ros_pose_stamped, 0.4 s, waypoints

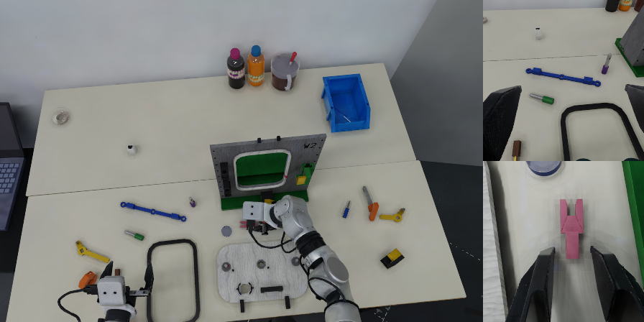R 369 -21 13, 6 50 -86, 99 -13 -1, 28. L 250 280 180, 94 -7 -33, -7 -100 1, 83. Camera 79 22 1017, 44 -2 -90, -8 -100 -2
right_pose: {position: {x: 0.3693, y: -0.0210, z: 0.0134}, orientation: {x: -0.727, y: -0.635, z: -0.194, w: 0.175}}
right_gripper: {position: 0.0278}
left_pose: {position: {x: 0.2497, y: 0.2796, z: 0.1795}, orientation: {x: 0.816, y: -0.028, z: 0.578, w: 0.024}}
left_gripper: {position: 0.0826}

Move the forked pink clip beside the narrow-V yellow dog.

right_pose: {position: {x: 0.3688, y: -0.0206, z: 0.0121}, orientation: {x: -0.727, y: -0.637, z: -0.196, w: 0.169}}
right_gripper: {position: 0.0228}
left_pose: {position: {x: 0.2497, y: 0.2796, z: 0.1795}, orientation: {x: 0.815, y: -0.029, z: 0.578, w: 0.022}}
